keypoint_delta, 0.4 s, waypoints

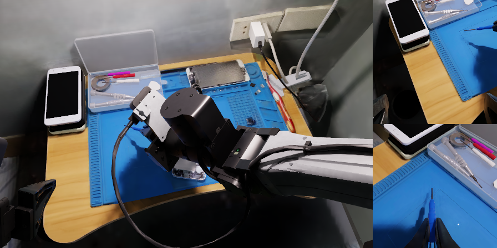R -66 473 215, -67 61 43, 54 -1 84, 8. L -237 387 96, 15 71 68, 98 0 -22, 95. Camera 548, 2 90 44, 100 -3 0

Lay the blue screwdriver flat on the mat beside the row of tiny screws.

R500525502498495501488496489 L500500500504500499495500501
